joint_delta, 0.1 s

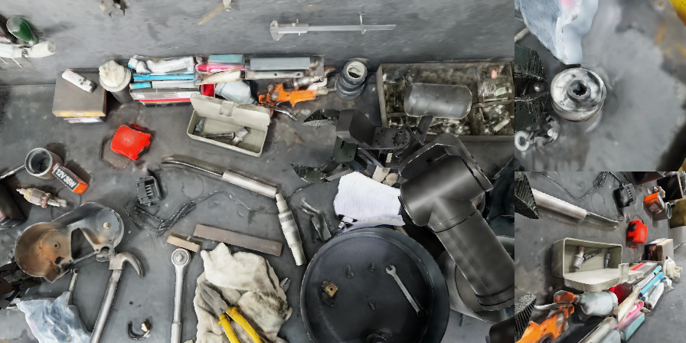R joints -23 -29 31 -96 -6 33 51, 490 -35 82, 25 75 -62, 95 -32 0, 87. L joints -36 101 -82 -105 -128 -19 21, 244 520 15, 19 -15 -97, 64 77 0, 12. Camera 231 50 990, 22 -1 -98, -4 -100 0

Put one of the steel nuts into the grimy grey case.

R500500500500500500500501 L498505503491502494498488
